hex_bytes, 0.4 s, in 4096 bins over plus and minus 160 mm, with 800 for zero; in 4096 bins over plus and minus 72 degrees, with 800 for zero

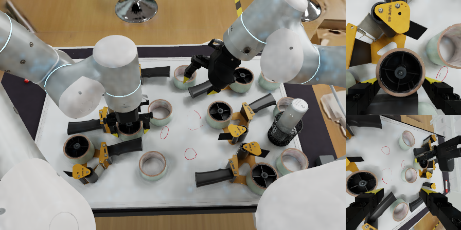R 79 718 533, -47 88 -2, -87 -46 16, 86. L -140 832 440, -3 100 -3, 98 4 18, 85. Camera 894, 0 86 51, 100 0 0

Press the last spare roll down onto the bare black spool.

8008008008008008000007FB80881F80080080072F
